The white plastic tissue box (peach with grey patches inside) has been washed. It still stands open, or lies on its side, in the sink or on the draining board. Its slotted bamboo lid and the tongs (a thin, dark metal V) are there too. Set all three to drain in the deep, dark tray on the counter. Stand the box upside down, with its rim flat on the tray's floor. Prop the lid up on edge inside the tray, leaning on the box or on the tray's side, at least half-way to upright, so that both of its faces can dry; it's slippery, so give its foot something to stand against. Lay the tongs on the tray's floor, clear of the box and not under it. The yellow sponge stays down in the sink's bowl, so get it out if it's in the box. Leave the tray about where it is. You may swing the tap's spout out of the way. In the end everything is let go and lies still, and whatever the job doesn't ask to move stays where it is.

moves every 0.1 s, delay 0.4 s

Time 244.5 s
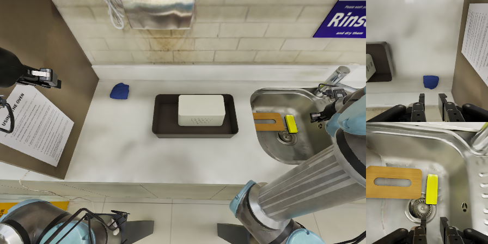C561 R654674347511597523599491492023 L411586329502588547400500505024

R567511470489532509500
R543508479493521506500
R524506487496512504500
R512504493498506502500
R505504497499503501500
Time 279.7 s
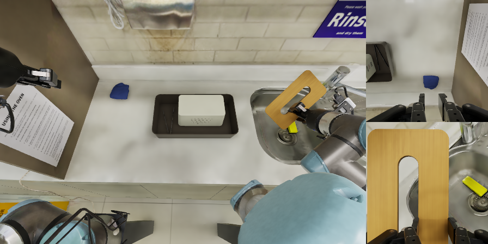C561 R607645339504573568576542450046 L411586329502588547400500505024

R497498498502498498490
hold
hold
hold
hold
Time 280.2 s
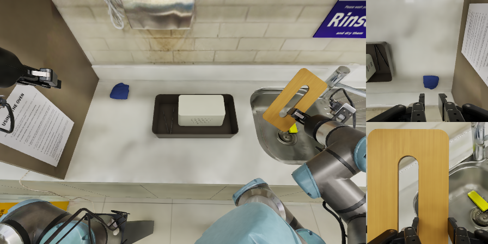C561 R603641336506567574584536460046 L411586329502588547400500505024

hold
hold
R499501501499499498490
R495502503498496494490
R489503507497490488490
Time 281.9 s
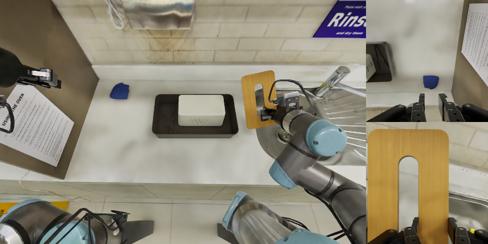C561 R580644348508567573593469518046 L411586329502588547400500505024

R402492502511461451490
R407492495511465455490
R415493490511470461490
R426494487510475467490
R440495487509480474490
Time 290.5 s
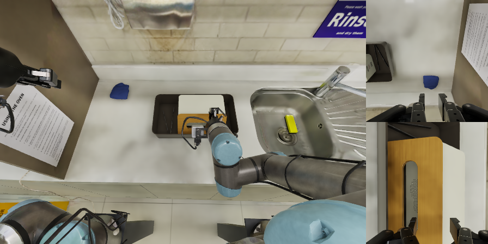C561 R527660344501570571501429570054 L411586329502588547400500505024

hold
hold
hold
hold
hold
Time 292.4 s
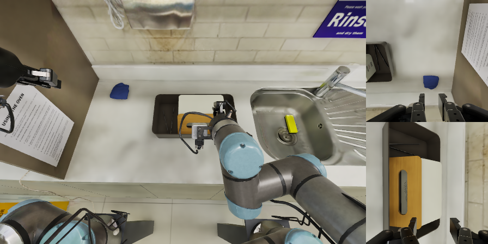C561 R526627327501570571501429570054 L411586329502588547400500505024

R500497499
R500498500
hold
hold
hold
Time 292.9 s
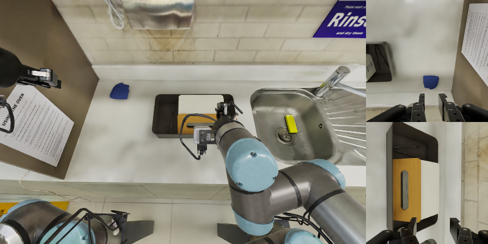C561 R526624324501570571501429570054 L411586329502588547400500505024

hold
hold
hold
hold
hold
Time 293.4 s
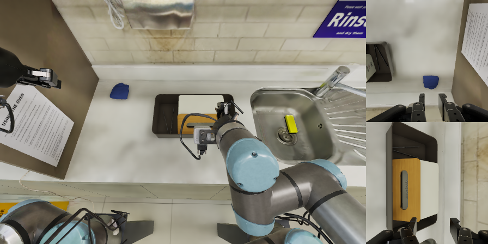C561 R526623324501570571501429570054 L411586329502588547400500505024

hold
hold
hold
hold
hold
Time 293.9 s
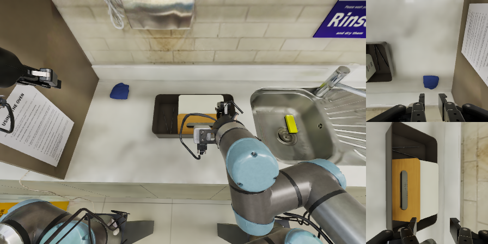C561 R526623324501570571501429570054 L411586329502588547400500505024

hold
hold
hold
hold
hold
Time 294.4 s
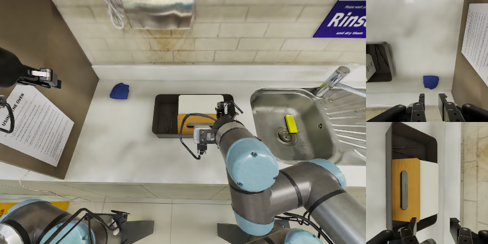C561 R526623324501570571501429570054 L411586329502588547400500505024

done
